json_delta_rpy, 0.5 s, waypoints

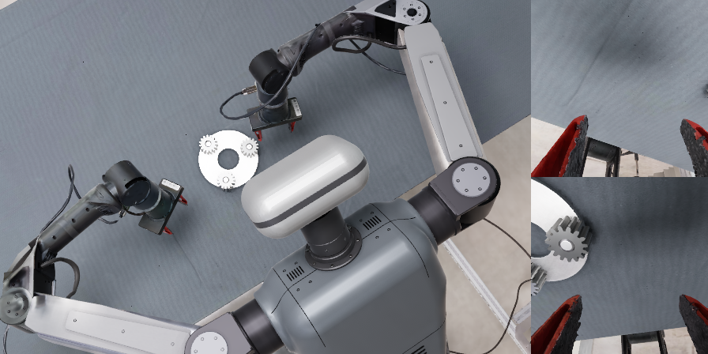R 328 -83 111, -25 9 -96, -29 -96 -1, 63. L 288 195 114, -25 -16 -96, 53 -85 1, 63. Camera 15 145 1600, 16 -10 -98, -54 -84 0

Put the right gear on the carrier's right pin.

{"done": true}
